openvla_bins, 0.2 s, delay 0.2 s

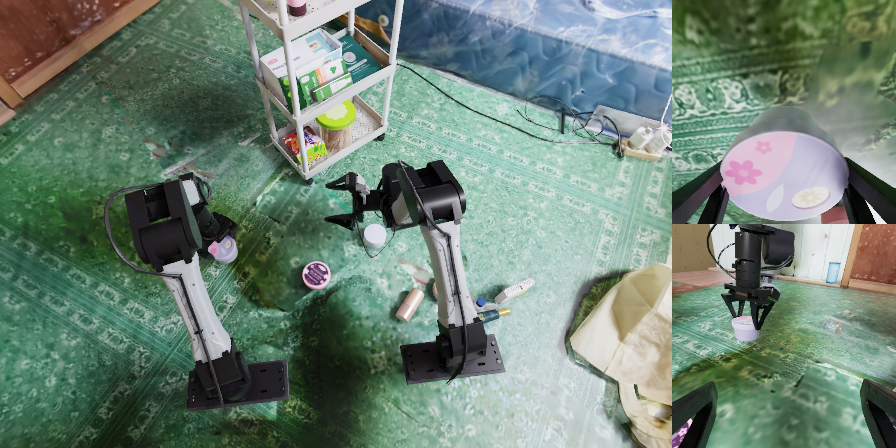R -16 -58 1046, -99 4 11, 1 -91 42, 98. L -321 63 1086, 11 53 84, 59 -71 38, 76. Camera 1070, -2 -47 -88

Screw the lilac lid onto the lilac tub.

133 126 129 129 129 130 254 126 124 137 133 127 132 92
